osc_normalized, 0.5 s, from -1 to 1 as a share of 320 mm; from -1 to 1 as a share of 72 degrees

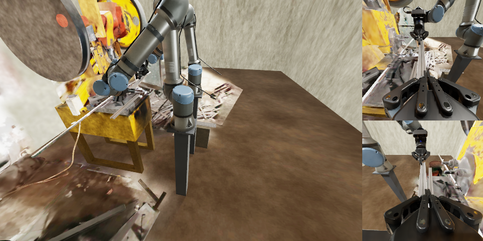R 440 -111 155, -6 86 -51, 100 7 0, 2. L 397 119 139, 7 -91 -41, -100 -7 -1, 2. Camera -141 956 527, 17 -81 -57, -98 -21 0

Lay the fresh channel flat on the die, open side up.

[0.082, -0.025, -0.023, 0.013, 0.002, -0.004, 0.99, 0.081, -0.024, -0.009, 0.011, 0.000, -0.001, 1.00]
